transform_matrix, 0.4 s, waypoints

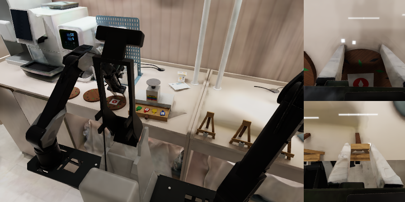R 354 -552 112, 45 -3 -89, -6 -100 0, 31. L 500 277 13, 39 -3 -92, -7 -100 1, 64. Camera -317 -201 652, 76 26 -59, 32 -95 0
right matrix: 0.888 -0.064 0.455 0.354 -0.056 -0.998 -0.031 -0.552 0.456 0.002 -0.890 0.112; gripper: 0.031
left matrix: 0.918 -0.068 0.391 0.500 -0.060 -0.998 -0.032 0.277 0.392 0.006 -0.920 0.013; gripper: 0.064

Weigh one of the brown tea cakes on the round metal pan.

right matrix: 0.888 -0.063 0.455 0.354 -0.055 -0.998 -0.031 -0.552 0.456 0.002 -0.890 0.112; gripper: 0.052
left matrix: 0.924 -0.066 0.377 0.441 -0.061 -0.998 -0.025 0.281 0.378 0.000 -0.926 0.012; gripper: 0.065
